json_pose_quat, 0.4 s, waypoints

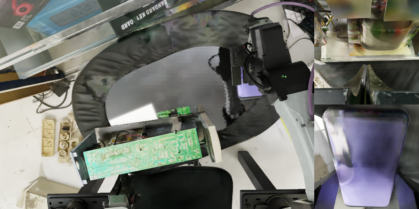R 411 -222 14, 15 1 -99, 9 -100 1, 68. L 151 145 50, 95 7 -31, 7 -100 0, 0. Camera 467 -13 784, -18 7 -98, -5 -100 -6
{"right": {"position": [0.411, -0.222, 0.014], "rotation": [0.000, 0.996, 0.045, 0.075], "gripper": 0.068}, "left": {"position": [0.151, 0.145, 0.050], "rotation": [0.021, -0.807, -0.027, -0.589], "gripper": 0.000}}

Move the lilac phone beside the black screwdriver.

{"right": {"position": [0.413, -0.228, 0.012], "rotation": [-0.001, 0.995, 0.051, 0.081], "gripper": 0.087}, "left": {"rotation": [0.021, -0.807, -0.027, -0.590]}}
